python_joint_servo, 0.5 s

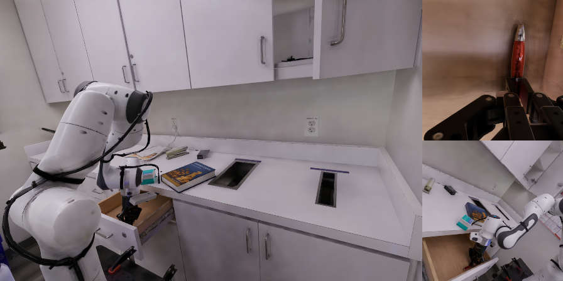R joints 0 36 31 -133 -20 150 -45, 345 280 -141, -26 1 -96, -96 0 26, 11. Camera -167 -535 492, 83 49 -27, 48 -87 -10
arm.servo_j([-0.004, 0.632, 0.534, -2.328, -0.349, 2.611, -0.786])
arm.gripper.move(0.011)

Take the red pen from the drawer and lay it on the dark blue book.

arm.servo_j([-0.070, 0.522, 0.611, -2.362, -0.293, 2.548, -0.818])
arm.gripper.move(0.000)
